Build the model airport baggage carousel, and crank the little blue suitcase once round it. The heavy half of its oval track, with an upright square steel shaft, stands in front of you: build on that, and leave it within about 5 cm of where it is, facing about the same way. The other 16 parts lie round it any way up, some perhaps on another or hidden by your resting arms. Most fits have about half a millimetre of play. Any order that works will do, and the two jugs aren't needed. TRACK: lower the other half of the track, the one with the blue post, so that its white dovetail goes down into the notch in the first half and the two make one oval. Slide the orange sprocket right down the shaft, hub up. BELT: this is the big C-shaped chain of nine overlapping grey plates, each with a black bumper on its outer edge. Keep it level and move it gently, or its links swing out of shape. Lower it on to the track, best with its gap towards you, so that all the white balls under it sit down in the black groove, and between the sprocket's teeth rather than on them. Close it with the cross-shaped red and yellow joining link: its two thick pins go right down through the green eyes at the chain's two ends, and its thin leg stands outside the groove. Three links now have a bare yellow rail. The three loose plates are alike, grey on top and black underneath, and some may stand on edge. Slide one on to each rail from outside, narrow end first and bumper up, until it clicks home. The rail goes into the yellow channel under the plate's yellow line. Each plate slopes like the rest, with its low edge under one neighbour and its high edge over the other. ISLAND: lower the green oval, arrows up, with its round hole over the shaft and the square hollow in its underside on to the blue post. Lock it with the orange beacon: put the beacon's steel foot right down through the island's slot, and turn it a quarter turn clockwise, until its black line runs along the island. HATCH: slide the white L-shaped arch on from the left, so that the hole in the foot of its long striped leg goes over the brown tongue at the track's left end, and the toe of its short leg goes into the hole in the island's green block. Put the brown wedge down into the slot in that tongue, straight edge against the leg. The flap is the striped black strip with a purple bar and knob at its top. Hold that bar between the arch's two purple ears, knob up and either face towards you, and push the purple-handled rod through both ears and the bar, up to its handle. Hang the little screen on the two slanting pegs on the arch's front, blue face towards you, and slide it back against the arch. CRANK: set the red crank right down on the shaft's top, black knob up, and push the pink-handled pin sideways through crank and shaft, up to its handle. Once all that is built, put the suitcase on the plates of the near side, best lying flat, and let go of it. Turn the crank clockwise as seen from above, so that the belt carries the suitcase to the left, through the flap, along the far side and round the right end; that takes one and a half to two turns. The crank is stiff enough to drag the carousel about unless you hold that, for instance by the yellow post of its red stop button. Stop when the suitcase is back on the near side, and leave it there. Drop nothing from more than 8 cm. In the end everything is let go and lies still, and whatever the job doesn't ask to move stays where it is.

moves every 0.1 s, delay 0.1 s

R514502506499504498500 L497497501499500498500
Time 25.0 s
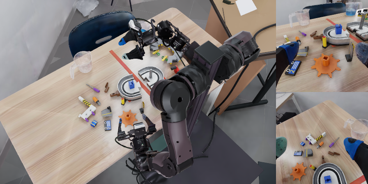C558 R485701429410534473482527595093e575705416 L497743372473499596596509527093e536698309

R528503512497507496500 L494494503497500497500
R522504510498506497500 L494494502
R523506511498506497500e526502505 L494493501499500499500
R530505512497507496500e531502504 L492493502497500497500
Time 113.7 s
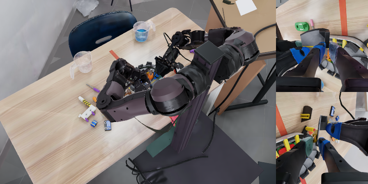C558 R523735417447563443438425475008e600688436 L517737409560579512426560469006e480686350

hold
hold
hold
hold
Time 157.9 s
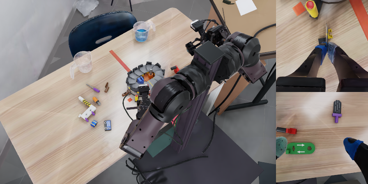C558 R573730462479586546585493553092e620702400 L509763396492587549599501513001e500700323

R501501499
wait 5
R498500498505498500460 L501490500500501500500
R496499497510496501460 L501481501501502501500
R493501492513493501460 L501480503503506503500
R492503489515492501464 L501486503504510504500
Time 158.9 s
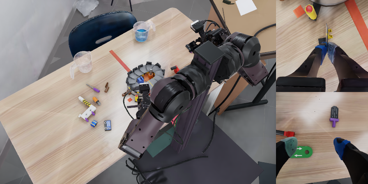C558 R572728463476578558582485555047e621701395 L510758397493586551599502511001e499699322

R492504486514491501477 L502491503505513505500
R493504486514490500491 L503494503505514506500
R493504487514490500500 L503495502505514506500
R492504487514490500500 L504495503505514505500
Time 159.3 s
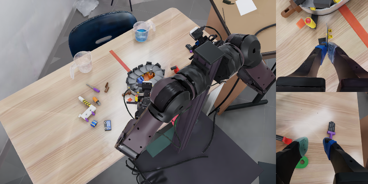C558 R569728460466561572575471560024e625699386 L511755398497581559599510492001e496696321

R493505487514490500500 L503496503505514505500
R494506488514490500500 L503496503505514506500
R495506489514491500500 L502496502505513506500
R495505490514490500500 L502497502504513505500
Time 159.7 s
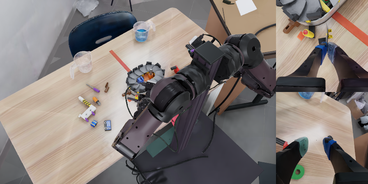C558 R565728456453542578565457562024e627695381 L512753400503576565595518475001e494694321

R494505491513490500500 L502498501504513505500
R494504492514490500500 L502497502505512506500
R493503492515489500500 L503497501504513506500
R494503492514488499500 L503497502504514505500
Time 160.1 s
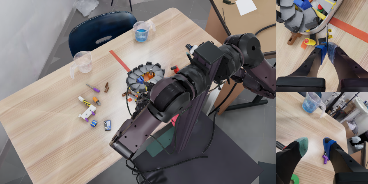C558 R563728453441524577557444561024e628694380 L514751401510571570588527460001e492692321

R494502493514488499500 L501497503505513505500
R493500494515488499500 L501497502505513506500
R492500495515487499500 L502497502504513506500
R491499495516487499500 L502498502504512506500
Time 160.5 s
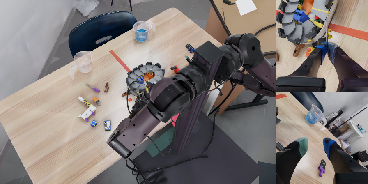C558 R560729449428510568545432558024e629694383 L515749403519567572576536447001e490691322

R492499496516487498500 L502497502504511505500
R491499496515487498500 L502498501504511504500
R491498496515487498500 L501498502504511505500
R491498496515487499500 L501499501503511505500
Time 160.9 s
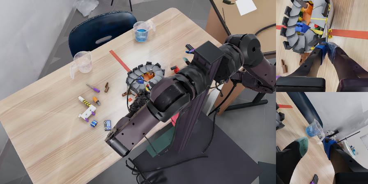C558 R558729446416499555533419549024e628696387 L516748404526563573565545439001e489690322

R495498499509492499500 L501499500502507503500
R495498500508493498500 L500499500502506503500e501501499
R493498497510490498500e495505506 L502499500502508504500e501501500
R494498498510491498500e493506504 L501499501502506503500
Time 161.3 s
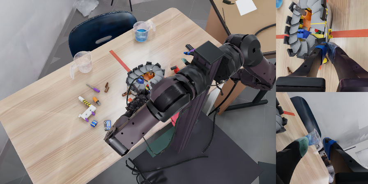C558 R555729444409495541523412542024e627697391 L516747405531561573555551434001e488690323

R496497501509493499500 L502499501502507503500
R494497498510490499500 L502498502503509504500
R495498499510491498500 L502499501503508503500
R496498501506496499500 L501500500501504501500
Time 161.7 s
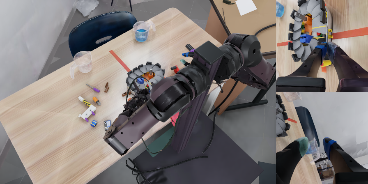C558 R554729443405493529517407533024e626698393 L517746406536559572546556431001e488690324

R498498501
hold
R499499501 L501501499
R499499501 L501501499
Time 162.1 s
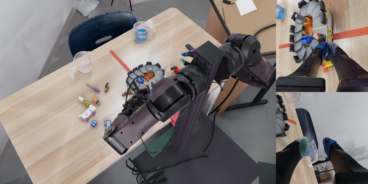C558 R554729443404493529517407532024e625699394 L516746406536559572546556431001e488689324

R499499501
hold
hold
hold
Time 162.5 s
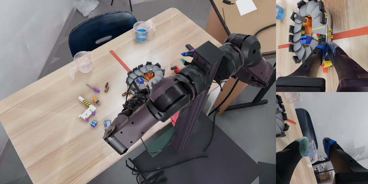C558 R553728444404492528517407532024e625699396 L517746406536560572546556431001e487689324

hold
R497499497505494498500 L502499501502505502500
R494499494511488496500 L503497502504510504500
R493499494513486494500 L502496504505512505500
R492499495513486494500 L502495505506512505500
R492498495513485494500e495503511 L502495505506513506500
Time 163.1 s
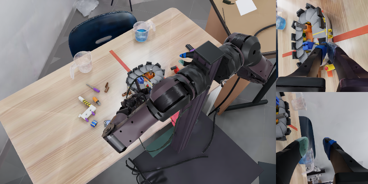C558 R551728440400497509505402518024e625698400 L518745406544557569531563428001e486689326

R492498495513485494500e494503511 L502495505506513506500
R493497499512488494500 L502495506506513506500
R493498497511487492500 L502495506506513506500
R492498494511486491500 L503495506506514505500
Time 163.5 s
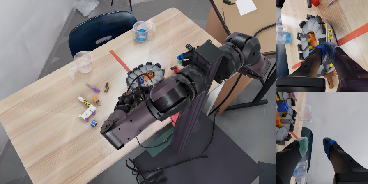C558 R548729438401509487491400499024e624698406 L519743408554556563509571430001e485689330

R491497493512486492500 L502494506506514505500e500504507
R492497493511486491500 L502494506507513506500e501505507
R492497494511486490500 L502493507507512505500
R492497494511486490500 L503495505507513505500
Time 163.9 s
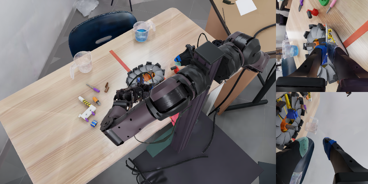C558 R545729435407524472480403483024e623696411 L521742409561556556492575434001e484690333

R491497494511487490500 L502494507508514506500
R491497494511487489500 L502494506506514506500
R491496494511487489500 L503493507507514506500
R491495494510488488500e495487523 L503493507508514505500e501504511
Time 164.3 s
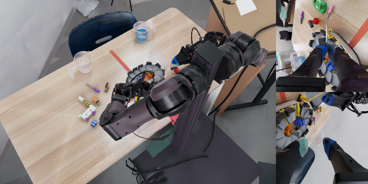C558 R542729433419544461469411465024e621693418 L521740411567556548473579445001e483690337

R491495494510489488500e494486525 L503494506507514505500e502505511
R492497496511489486500 L502493507507512505500
R491496496511489486500 L503494506507513505500
R489494495510490488500 L503494507507514505500
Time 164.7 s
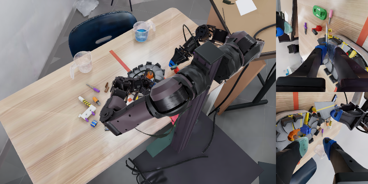C558 R540729430438565457457425449024e618690426 L523738412572557539458581459001e483691342

R488493494509491489500e482491522 L503495506506513505500
R490494495505494494500e487488519 L502495505505508504500
R492494499506495494500 L501496503504506503500
R494497500507496490500 L503497502504508503500e503504506
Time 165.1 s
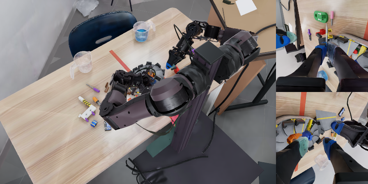C558 R538728428452577458452437439024e612688432 L523737413573560533448580470001e483691346

R492496496506495491500 L503497503504509503500e504505507
R490495494505495493500e481491515 L503495505504508502500
R491496494505495492500e480487516 L502496504504508503500
R493495499504497495500 L501496504504505502500
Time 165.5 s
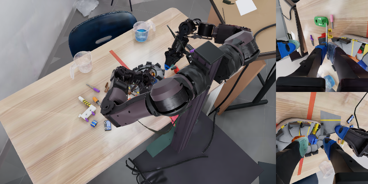C558 R536729426467586461447449432024e606686436 L524736414574562527442579480001e483691349

R493494500 L501499502
R497498500
hold
hold
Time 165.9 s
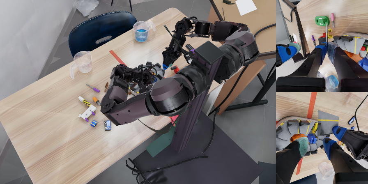C558 R534727426468587462448450431024e604684438 L524736415574562526441579482001e483691350

hold
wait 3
R497506496499500501500
R494513492498501501500
R497511492
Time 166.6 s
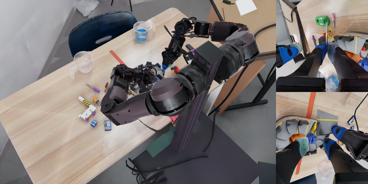C558 R533729426467586462448449431024e603685438 L524736415574562526441579483001e483691350

R498512491497501499500e498496503
R497512493e497493505
R497510497
R497504500
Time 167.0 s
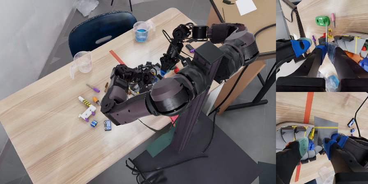C558 R532734423468586460446449433024e602685438 L524736415574562526441579483001e483691350

R497504498
R497506497e498494504
R497507496e497494504
R499504499
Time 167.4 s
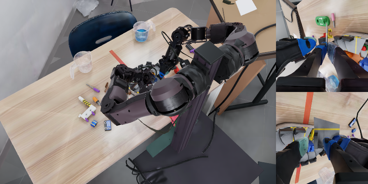C558 R531736421468586459446448433024e601684439 L524736415574562526441579483001e483691350

R497503500
R497505497
R498504497
R499502498499500501477
